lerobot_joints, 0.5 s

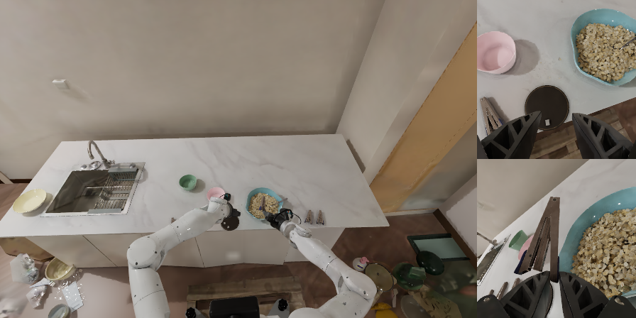R joints -41 -32 21 -84 112 5 5, 594 -190 134, 78 52 -34, 19 -72 -67, 8. L joints -5 -65 9 -80 -131 39 45, 577 3 192, 48 -21 -85, -38 -92 2, 30. Camera -65 -10 1250, 69 -4 -72, -8 -100 -2
{"right_j1.pos": -41.4, "right_j2.pos": -31.6, "right_j3.pos": 20.5, "right_j4.pos": -83.7, "right_j5.pos": 111.6, "right_j6.pos": 5.2, "right_j7.pos": 5.2, "right_grip.pos": 10, "left_j1.pos": -5.1, "left_j2.pos": -65.3, "left_j3.pos": 8.7, "left_j4.pos": -80.3, "left_j5.pos": -131.1, "left_j6.pos": 39.0, "left_j7.pos": 44.9, "left_grip.pos": 40}

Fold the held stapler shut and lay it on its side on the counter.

{"right_j1.pos": -38.8, "right_j2.pos": -25.8, "right_j3.pos": 21.9, "right_j4.pos": -81.8, "right_j5.pos": 107.3, "right_j6.pos": 15.4, "right_j7.pos": 2.8, "right_grip.pos": 0, "left_j1.pos": -5.6, "left_j2.pos": -65.3, "left_j3.pos": 9.3, "left_j4.pos": -80.3, "left_j5.pos": -131.2, "left_j6.pos": 38.9, "left_j7.pos": 44.8, "left_grip.pos": 40}
